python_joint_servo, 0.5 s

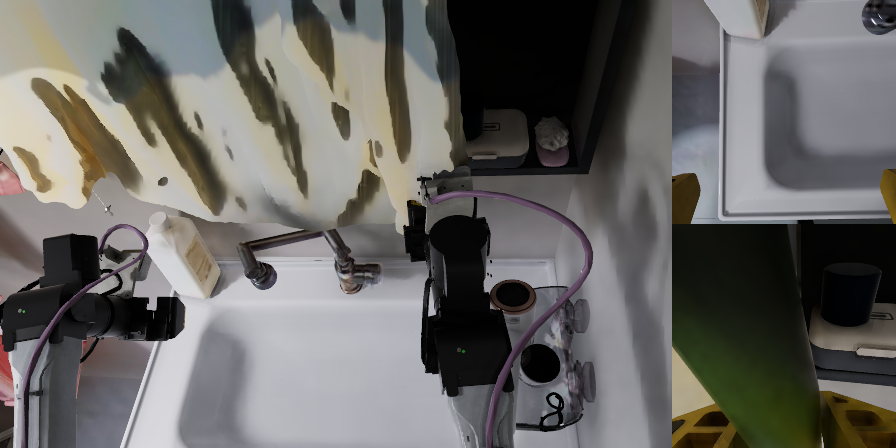R joints 8 70 84 -21 -1 0, 386 -175 447, 98 15 -13, 15 -99 -1, 29. L joints 13 77 97 -83 5 10, 275 277 294, 45 1 -89, 2 -100 0, 94. Camera -100 -189 1035, 59 19 -79, 11 -98 -16
right.servo_j([0.138, 1.220, 1.458, -0.366, -0.015, 0.008])
right.gripper.move(0.029)
left.servo_j([0.225, 1.348, 1.686, -1.449, 0.089, 0.181])
left.gripper.move(0.094)

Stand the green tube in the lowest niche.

right.servo_j([-0.130, 1.572, 2.109, -0.656, -0.127, -0.016])
right.gripper.move(0.024)
